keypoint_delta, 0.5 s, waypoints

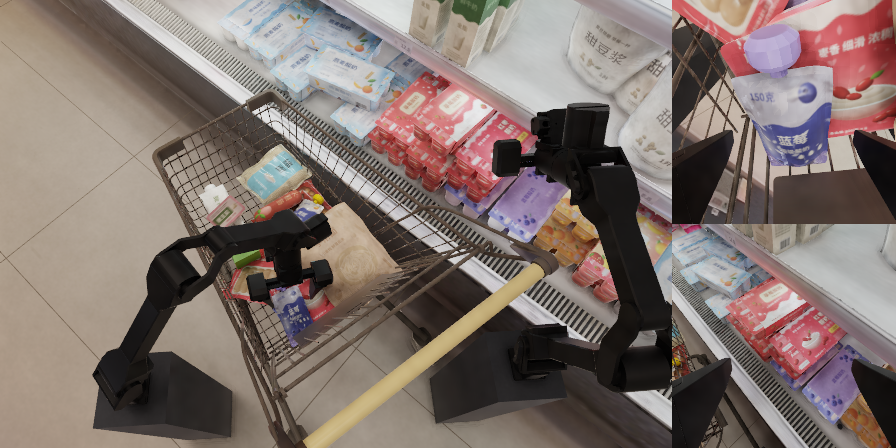R 365 749 528, -7 66 75, 100 1 9, 86. L -100 1081 331, 0 94 -35, 96 10 26, 86. Camera 1206, 0 90 44, 100 0 0

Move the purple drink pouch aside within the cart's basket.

R500500500 L498537487496499500505500501
